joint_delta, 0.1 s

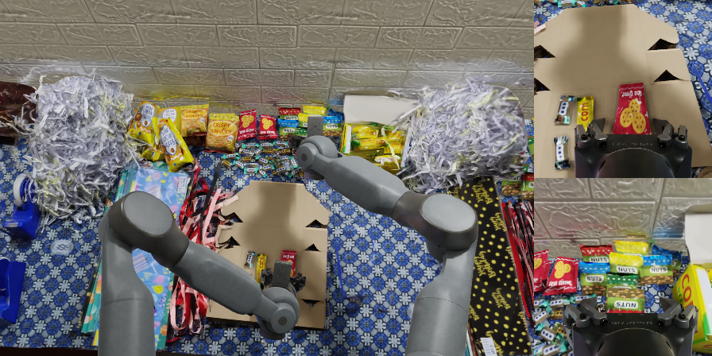R joints 12 70 -73 63 124 -17 47, 748 -132 98, 62 -6 -78, -9 -100 0, 93. L joints 162 80 -81 -116 -137 -27 -65, 354 -36 39, 49 -10 -86, -20 -98 0, 74. Camera 59 -3 1262, 43 1 -90, -2 -100 -2

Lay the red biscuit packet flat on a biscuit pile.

R499501500500500500500501 L497506505500495493503495
